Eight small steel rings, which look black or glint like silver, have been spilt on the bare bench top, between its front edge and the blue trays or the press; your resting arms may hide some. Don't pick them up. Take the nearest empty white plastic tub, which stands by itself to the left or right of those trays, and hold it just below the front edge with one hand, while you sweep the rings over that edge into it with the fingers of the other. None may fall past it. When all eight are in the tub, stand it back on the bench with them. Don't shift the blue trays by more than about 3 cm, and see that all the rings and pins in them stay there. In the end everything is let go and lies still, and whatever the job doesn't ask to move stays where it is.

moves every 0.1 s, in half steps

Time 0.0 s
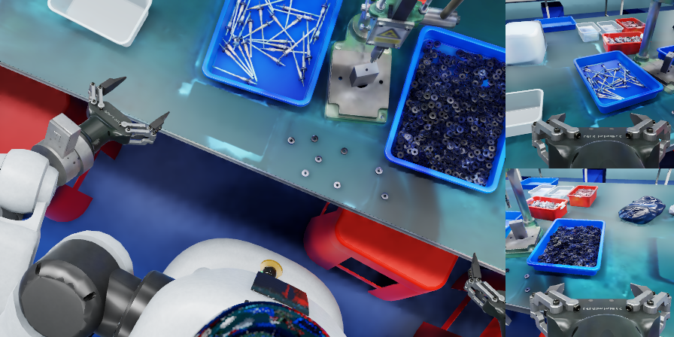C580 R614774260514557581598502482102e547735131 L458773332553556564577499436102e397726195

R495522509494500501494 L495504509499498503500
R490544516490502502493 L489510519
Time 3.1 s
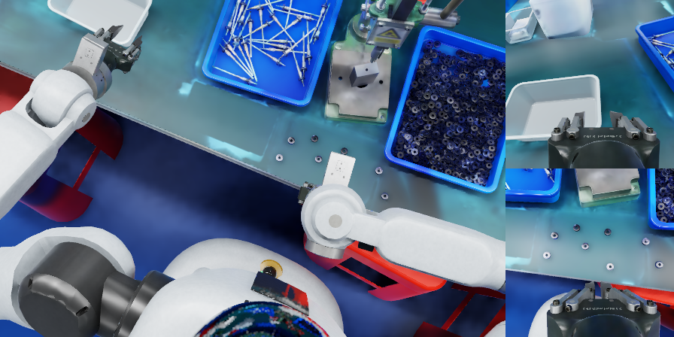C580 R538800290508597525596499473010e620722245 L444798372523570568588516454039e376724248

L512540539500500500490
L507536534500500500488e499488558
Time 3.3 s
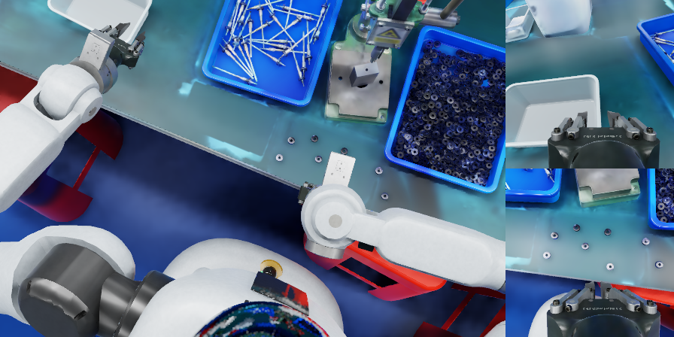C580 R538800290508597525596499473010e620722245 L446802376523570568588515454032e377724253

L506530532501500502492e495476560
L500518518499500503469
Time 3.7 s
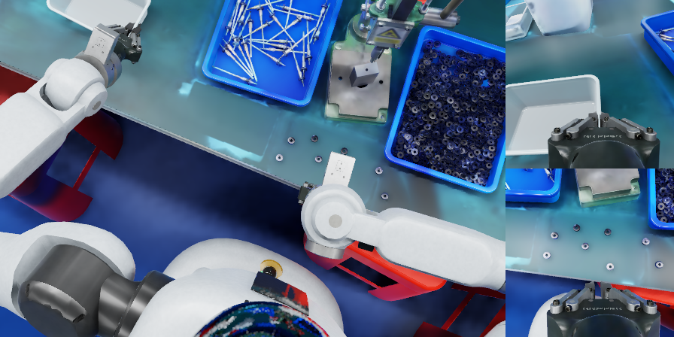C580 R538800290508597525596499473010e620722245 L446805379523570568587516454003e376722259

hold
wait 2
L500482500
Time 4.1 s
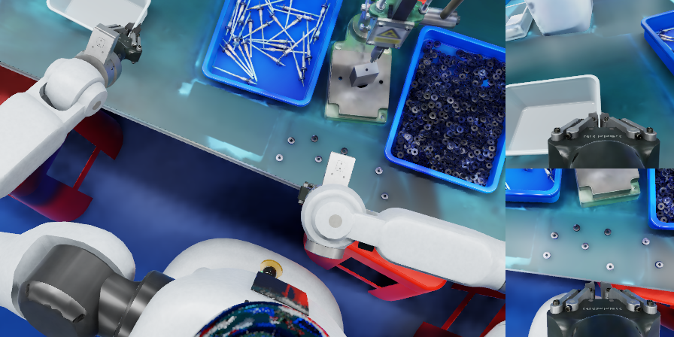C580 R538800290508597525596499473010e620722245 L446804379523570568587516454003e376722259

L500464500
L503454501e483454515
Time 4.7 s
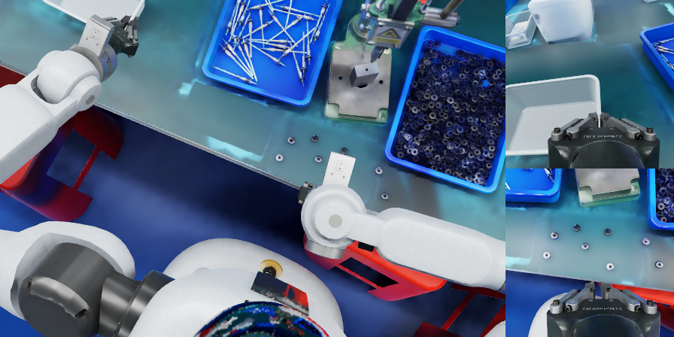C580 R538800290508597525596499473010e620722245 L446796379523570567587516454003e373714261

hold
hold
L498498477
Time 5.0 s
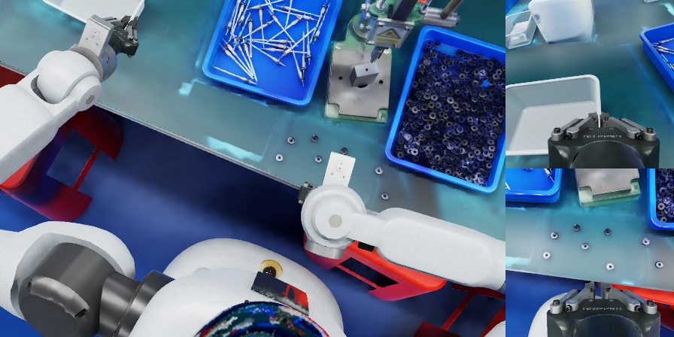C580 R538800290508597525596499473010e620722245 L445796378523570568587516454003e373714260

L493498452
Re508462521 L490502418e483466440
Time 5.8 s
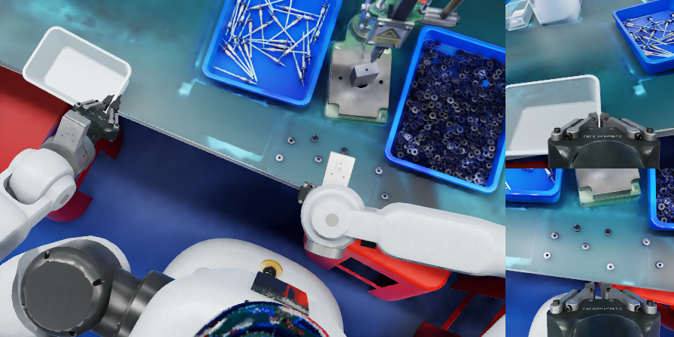C580 R537799290508597525596499473010e620712252 L439796335525570567587515452003e371697221

L485500370499502498497
Re498444528 L490506374496504497497
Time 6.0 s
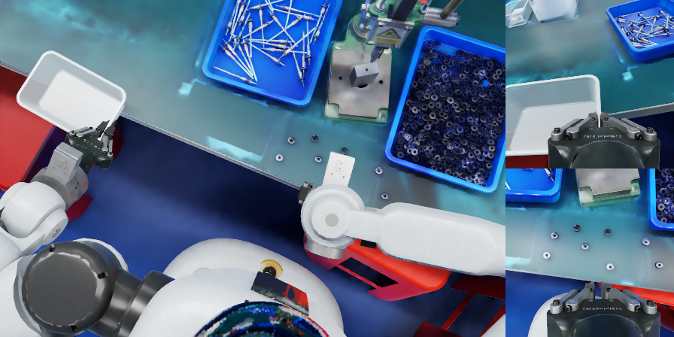C580 R537800290507597524596499473010e620710253 L437796322526570567586514452003e375689211

Re496432535 L489516377e550444399
R507496506 L494538399497504499497e547486416
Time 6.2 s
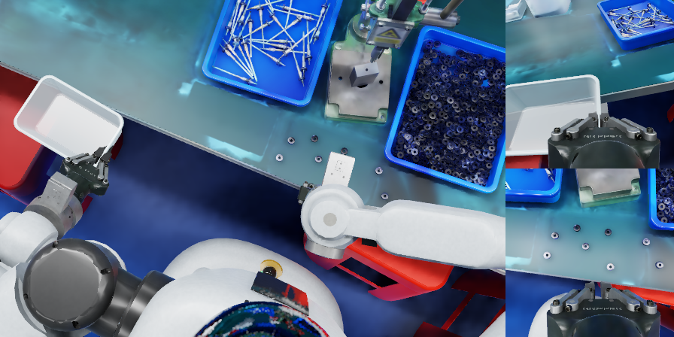C580 R538800290508597525596499473010e620706256 L436798310528570566585513450003e379684202

L502558420
R496502502e489452527 L509586445499504498497
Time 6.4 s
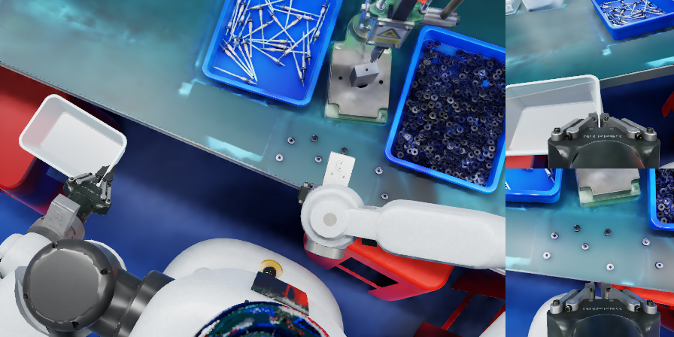C580 R537800290508597524596499473010e619704257 L437804303529570565585513449003e381686199

R493502508e484446536 L514610460498506501497
R494500520 L519614474498510501497e507594506
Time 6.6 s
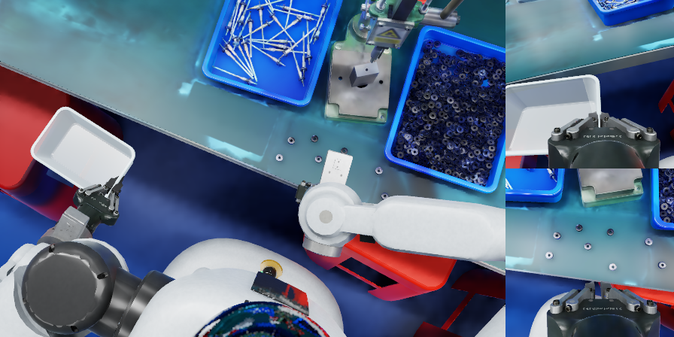C580 R536800291508597524596499473010e618701260 L440815300531570564583513446003e381694200

R490504520 L524608480498512501497e512590507
R484504523 L531582481498520501497
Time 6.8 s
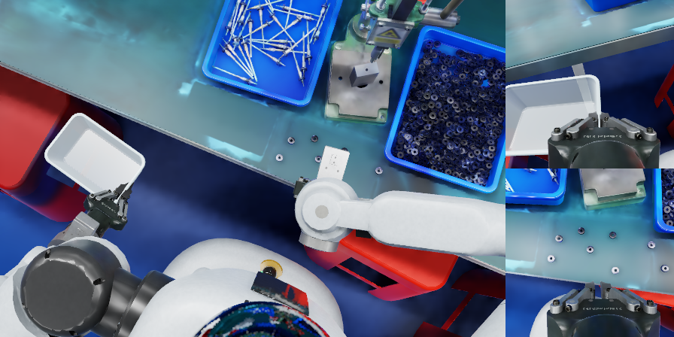C580 R535800293508597525596499473010e616700261 L443825298535570562580513441003e382702201

R481504525499502503500e476476529 L540558481498530501497
R479506525e472478531 L547534482500540500497
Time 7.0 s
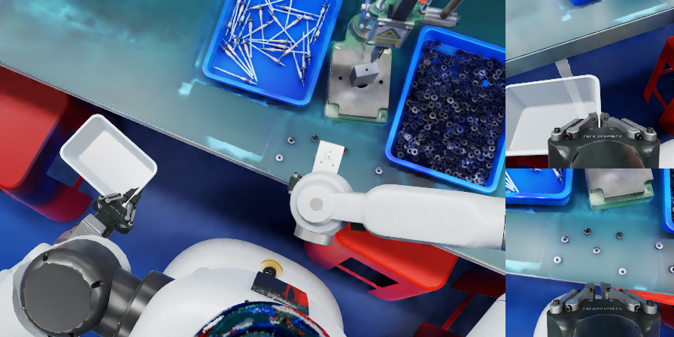C580 R532801295507597524596500473010e614700264 L448830296542570557572513432003e380705206

R483504534 L557522480500548500497
R479506534500504500500 L560512481500550500497
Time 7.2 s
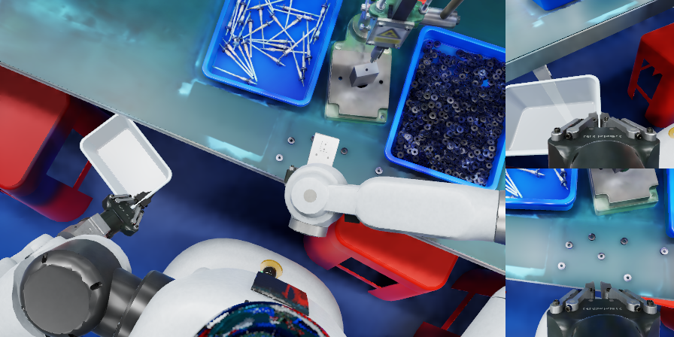C580 R531801298507597524596500472010e611699266 L454832294552570549558513420003e376706213

R473506537 L560504483500550500497
R474506539 L560502483500550500497
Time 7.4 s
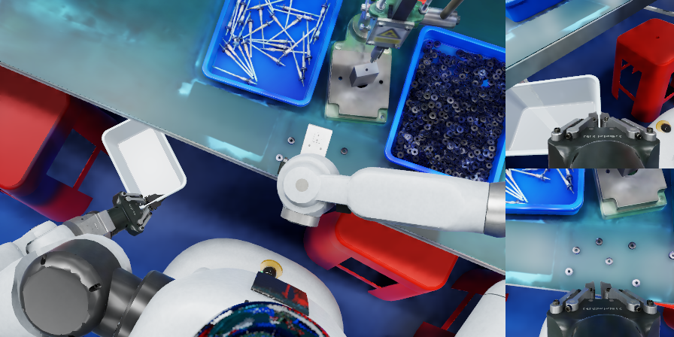C580 R528802302507597524596500472010e608700268 L460832292560570538542513410003e374707221

R474508539 L562500482500552500497
R477508535500504500500 L560500483500552500497
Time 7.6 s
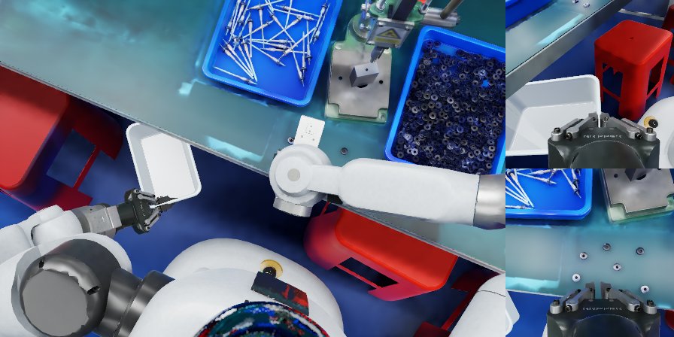C580 R525803306507597523596500471010e606702270 L467832289566570526524512404003e372709230

R477506531e472518515 L561500484500550500497e495526573
R481504529e476518511 L561502484500550500497e503532572
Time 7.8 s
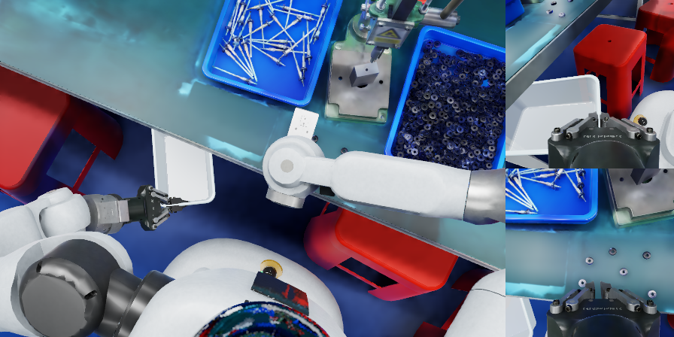C580 R523803308508597523596500470010e603704271 L473832287570570513506512401003e371711238

R479506525 L561502484500550500497
R482506524 L559500485502552499497
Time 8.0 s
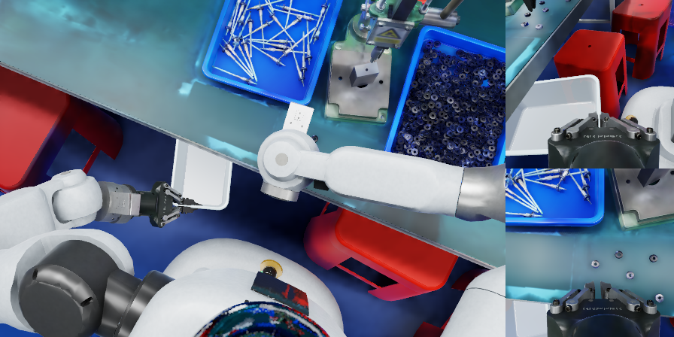C580 R521804311507597523595500470010e601705272 L480832285571570499487512402003e372715246

R485506520500502500500 L559500485502552499497
R488510517 L559502485501550502497
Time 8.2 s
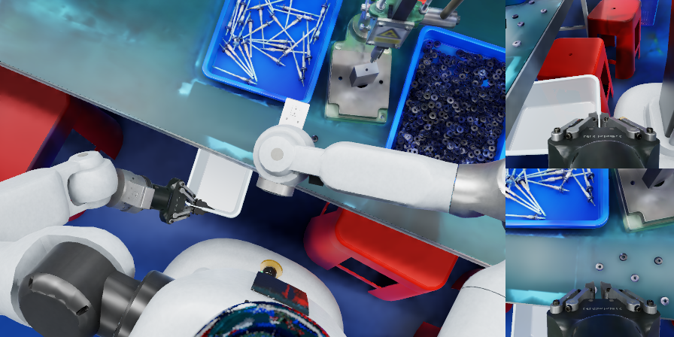C580 R520805312508597523595500470010e600706273 L486832283570570485468512406003e375721253

R492512515e485512505 L560500487500550500497
R494516510e490514502 L558500488502546499497
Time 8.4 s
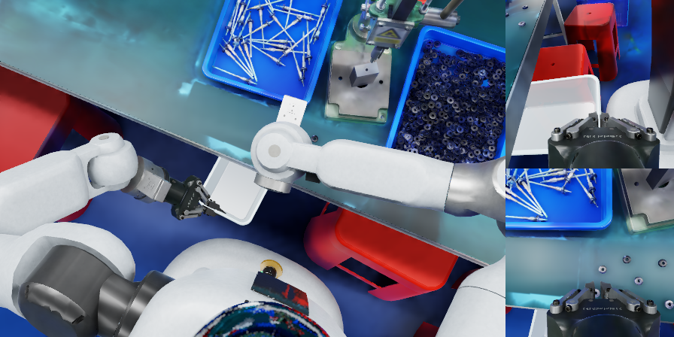C580 R519806314508597523595500470010e599708273 L492832281566570473451512414003e379728259

R494518505 L553502491502544499497
R495516504 L541500489500534500497
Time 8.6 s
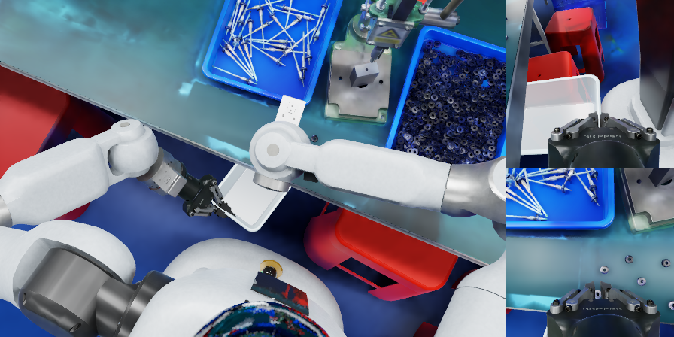C580 R518808314508597523595500469010e598710273 L497832280561570463439513422003e384734263

R499516503 L532502498500524500497
R501510502 L515502495500514500497
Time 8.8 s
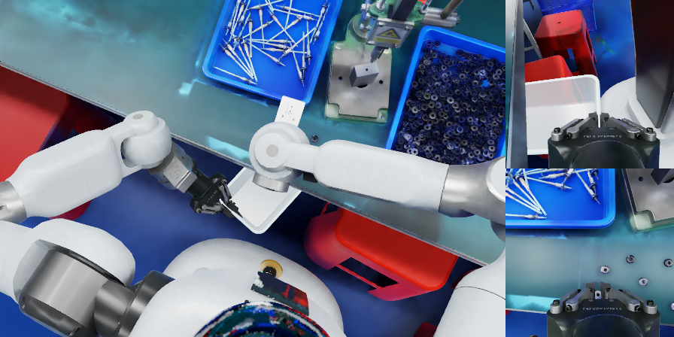C580 R518809314508597523595500469010e598710273 L500832279558570459433513427003e387737265

R499504503 L504502500
L497504499
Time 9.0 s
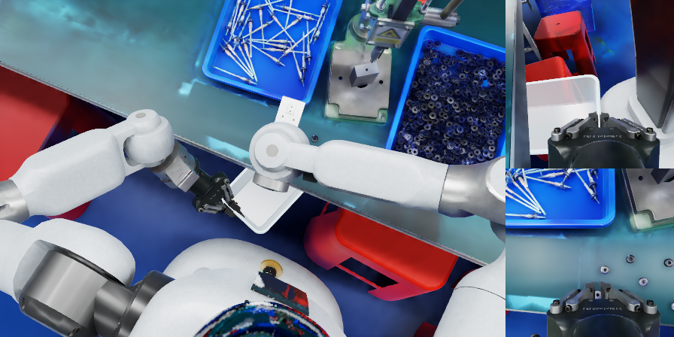C580 R518809314508597523595500469010e598711273 L500832279558570459432513427003e387738266

hold
hold
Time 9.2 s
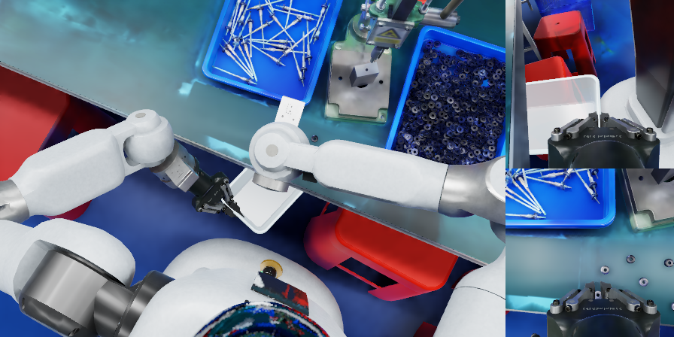C580 R518809314508597523595500470010e598710273 L500832279558570459432513427003e387738266

R499504503
R501506502
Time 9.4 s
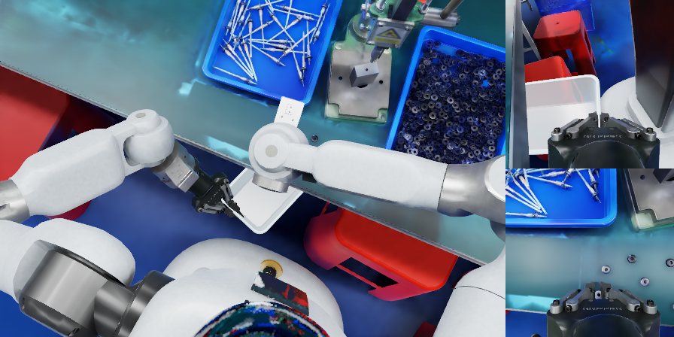C580 R518810314507597523595500470010e597710273 L500832279558570459432513428003e387738266

R501508502
R501510502
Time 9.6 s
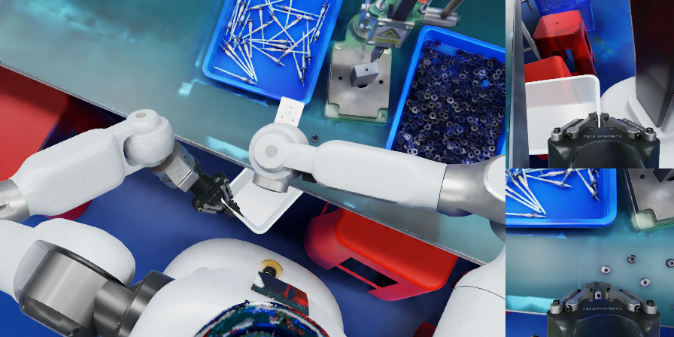C580 R518811314508597523595500470010e597710273 L500832279558570459432513428003e387738266

R500512500
R500512500
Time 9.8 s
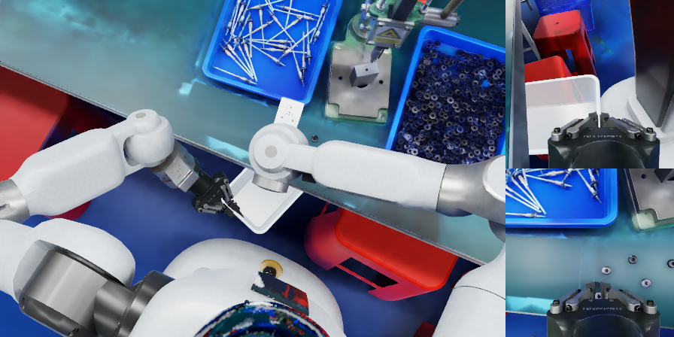C580 R518811315507597523595500470009e597711273 L500832279558570459432513428003e387738266

R500500500
R500500500
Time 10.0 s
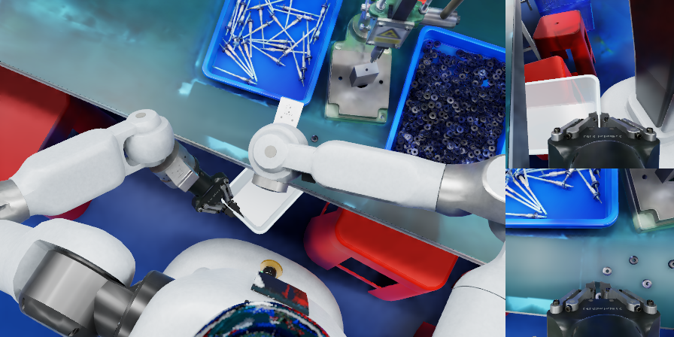C580 R518811315507597523595500470009e597711273 L500832279558570458432513428003e387738266

hold
hold
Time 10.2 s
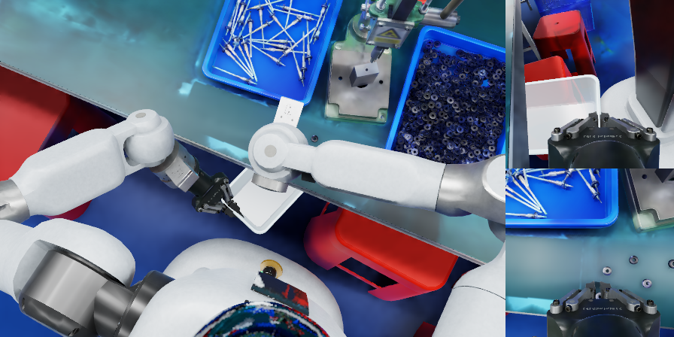C580 R518811315507597523595500470009e597711273 L500832279558570458432513428003e387738266

hold
R498500481
R496500464
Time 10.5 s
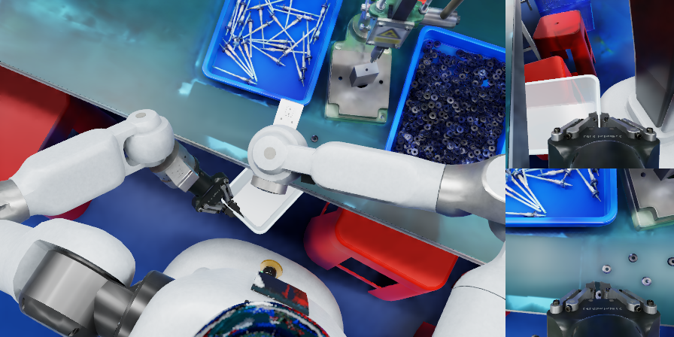C580 R518811313508597523595500469009e597711273 L500832279558570458432513428003e387738266

R491500453
R488500455
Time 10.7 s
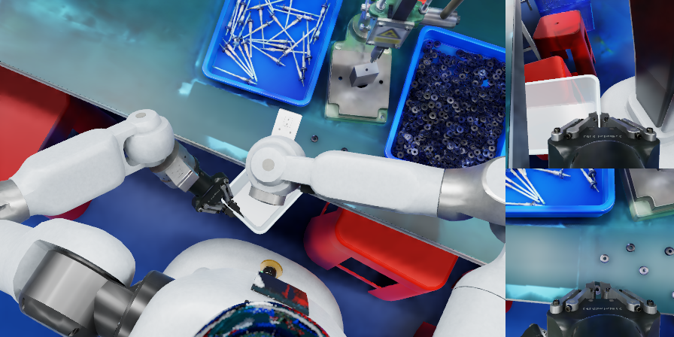C580 R517811309508597523595500469009e597711273 L500832279558570458432513428003e387738266

R487500458
R487500458
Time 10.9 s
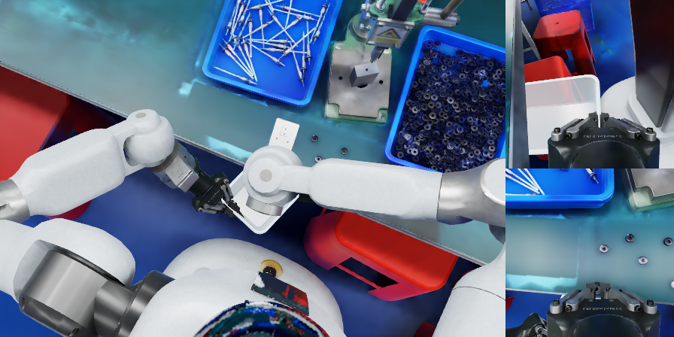C580 R516811305508597523595500469009e597712273 L500832279558570458432513428003e387738266

R484500457
R484500457
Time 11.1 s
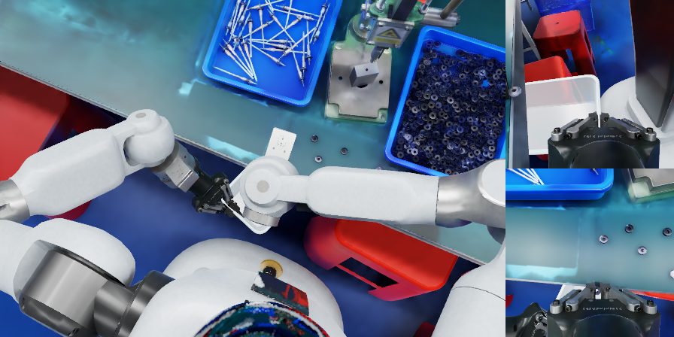C580 R515811301508597523595500469009e597712273 L500832279558570458432513428003e387738266

R506486508
R527474562
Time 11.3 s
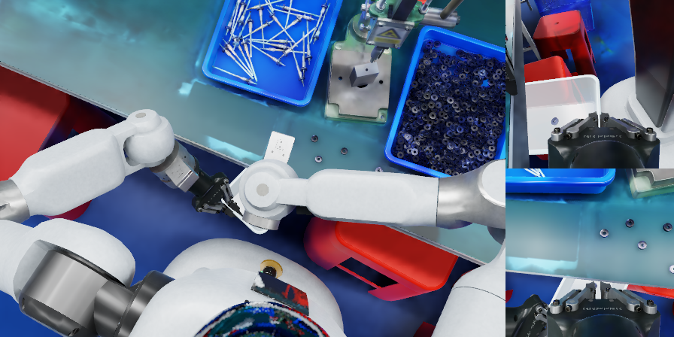C580 R515810301507597522596499471009e597712273 L500832279558570458432513428003e387738266

R541476596
R540488594
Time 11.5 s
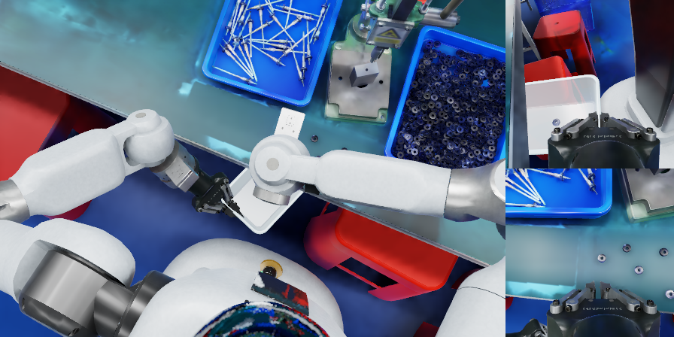C580 R519808311507597522596500471009e599709273 L500832279558570458432513428003e387738266

R538500586 L502500499
R538504586e504508494
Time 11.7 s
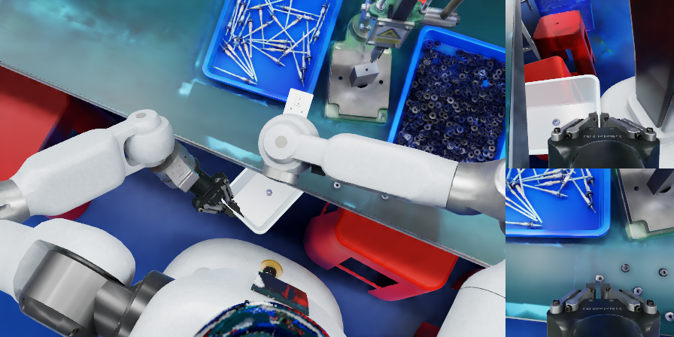C580 R523808319507597523596500471009e600708272 L500832279558570458432513428003e388738266

R525512552e501520493 L502500499
R508520516 L502500499
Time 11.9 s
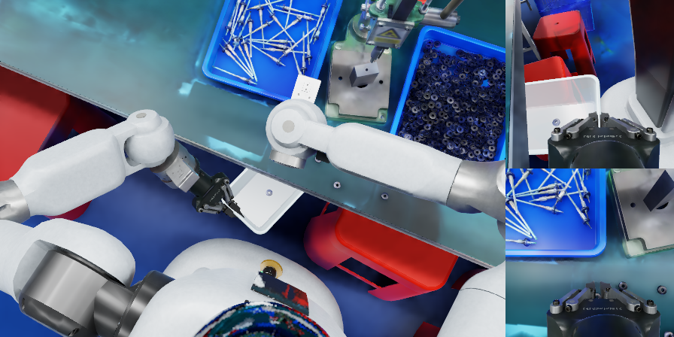C580 R525810324508597523595500469009e600710272 L500832279558570458432513428003e388738266

R491514482 L502500499
R489506468 L504498498
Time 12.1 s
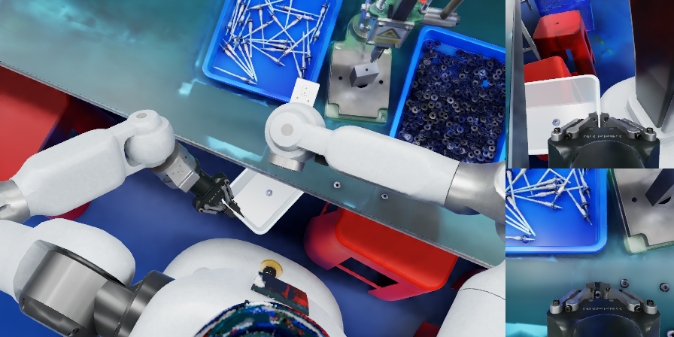C580 R524811322508597523595500469009e600711271 L500832279558570458432513428003e388738266

R486500456 L504498498
R485500454 L504500498
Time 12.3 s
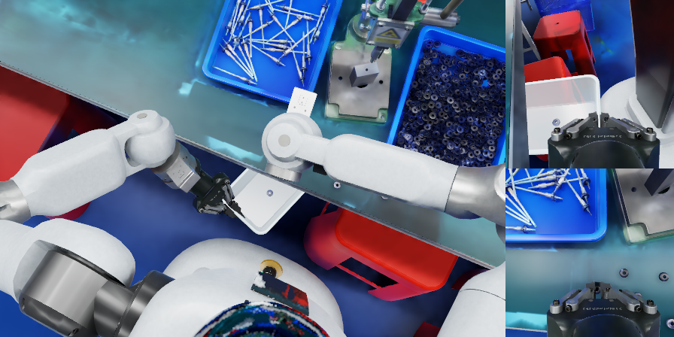C580 R523811318508597523595500469009e600712271 L501832279558570458432513428003e388738266

R484500452 L504500498
R484500452
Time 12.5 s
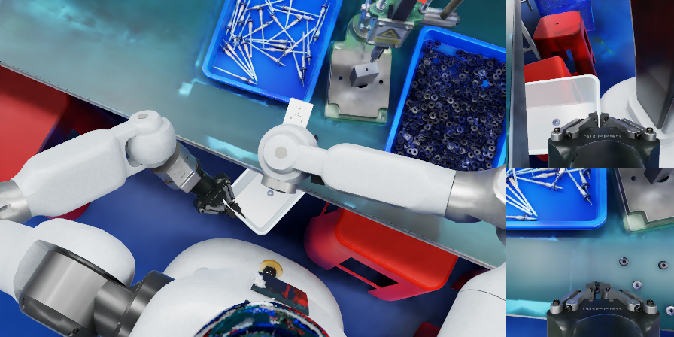C580 R522811313508597523595500469009e600712271 L501832279558570458432513428003e388738266

R484500452
R484500452
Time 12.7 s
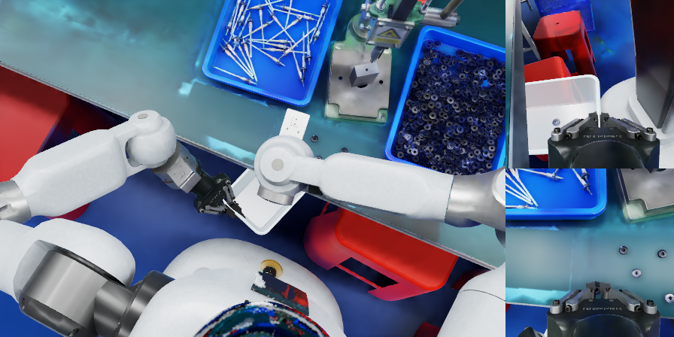C580 R520811309508597523595500469009e600713270 L501832279558570458432513428003e388738266

R484500452
R484500452
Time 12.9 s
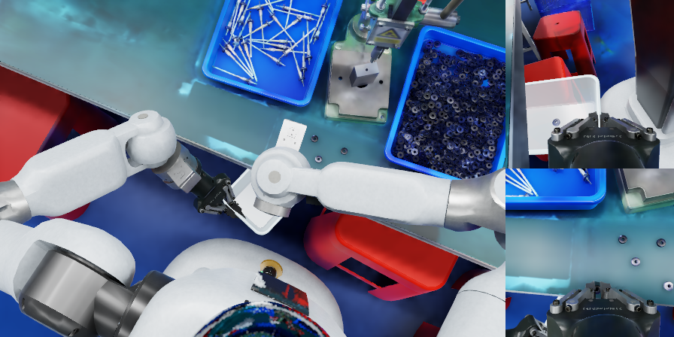C580 R519811304508597523595500469009e600714270 L501832279558570458432513428003e388738266

R484500452e491494509
R482500453e488490512
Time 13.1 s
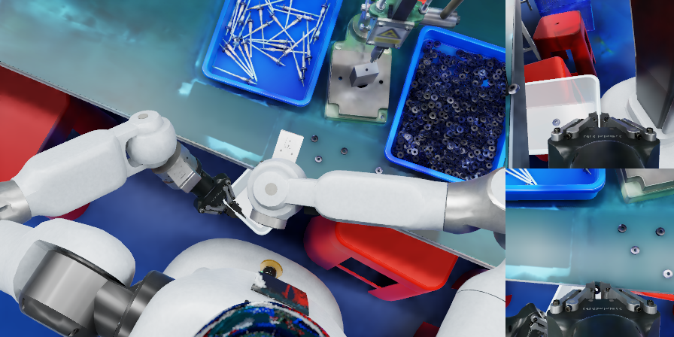C580 R517811300508597523595500469009e600714271 L501832279558570458432513428003e388738266

R520486510499506498500
R557472566499514498500
